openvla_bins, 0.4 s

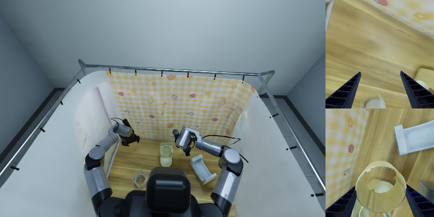R 173 296 1102, 23 42 88, 24 85 -47, 82. L -249 297 1230, 9 51 86, 94 -33 9, 80. Camera 1278, 1 -66 -75

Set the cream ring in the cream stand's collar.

90 115 120 123 106 93 155 128 128 128 128 128 128 197
